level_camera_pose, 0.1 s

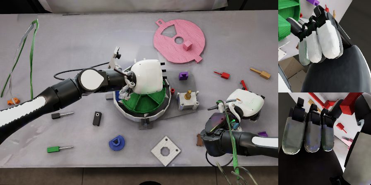R 296 834 210, -1 98 22, -74 14 -66, 17, tips 33 90 71, 37 50 76, 25 72 2, 41 69 -11, 56 66 -23. L -16 747 289, 3 99 -15, 98 0 21, 19, tips 29 -95 72, 31 -54 78, 11 -76 7, 25 -76 -5, 41 -76 -18. Camera 856, -3 94 33, 100 3 0
R574708303499598522426514434017t500500500i500500500m500500500r500500500l500500500 L496687322503599485598500521019t500500500i500500500m500500500r500500500l500500500

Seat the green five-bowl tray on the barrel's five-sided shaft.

R574708303499598522426514434000 L496687322503599485598500521033
